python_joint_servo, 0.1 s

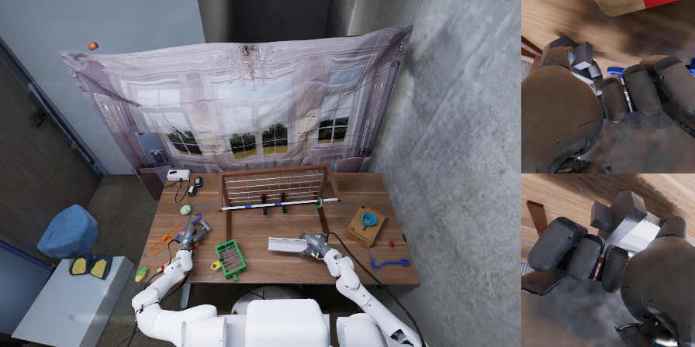R joints -76 -51 -12 -138 -38 -29 31, 426 -142 116, 1 27 -96, -99 11 2, 61, tips -58 -134 232, -57 -213 233, -17 -147 130, 6 -146 128, 25 -145 122. L joints 31 65 70 -74 -24 -10 35, 587 401 24, 41 -42 -81, 73 69 1, 24, tips -77 148 218, -78 181 218, -37 148 124, -17 150 124, 3 154 118. Camera -89 39 1346, 63 2 -77, 0 -100 -3
right.servo_j([-1.328, -0.888, -0.202, -2.404, -0.662, -0.501, 0.533])
right.gripper.move(0.061)
right.move_thumb(-0.058, -0.134, 0.232)
right.move_index(-0.057, -0.213, 0.233)
right.move_middle(-0.017, -0.147, 0.130)
right.move_ring(0.006, -0.146, 0.128)
right.move_little(0.025, -0.145, 0.122)
left.servo_j([0.540, 1.136, 1.217, -1.296, -0.417, -0.170, 0.619])
left.gripper.move(0.024)
left.move_thumb(-0.077, 0.148, 0.218)
left.move_index(-0.078, 0.181, 0.218)
left.move_middle(-0.037, 0.148, 0.124)
left.move_ring(-0.017, 0.150, 0.124)
left.move_little(0.003, 0.154, 0.118)

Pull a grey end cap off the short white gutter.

right.servo_j([-1.145, -0.866, -0.290, -2.361, -0.616, -0.523, 0.697])
right.gripper.move(0.019)
left.servo_j([0.557, 1.180, 1.216, -1.323, -0.429, -0.189, 0.623])
left.gripper.move(0.026)
